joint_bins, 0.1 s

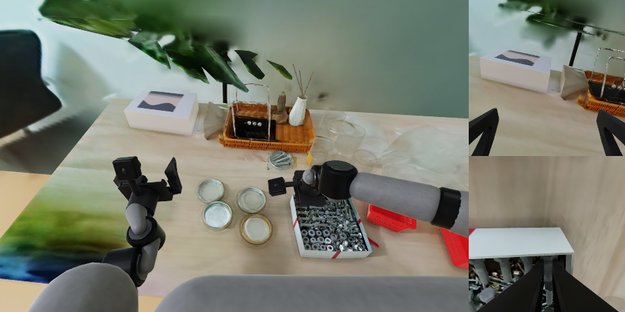R joints -29 48 -61 -117 -32 54 -58, 445 -144 33, 15 0 -99, 99 1 15, 7. L joints 48 20 15 -148 23 8 -3, 449 250 186, 100 0 0, 0 -99 15, 89. Torso joints 614. Base. Camera 66 60 614, 69 -1 -72, 0 -100 1

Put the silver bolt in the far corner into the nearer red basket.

125 132 128 120 130 131 126 2 128 128 128 128 128 128 128 252 128 128 128 128
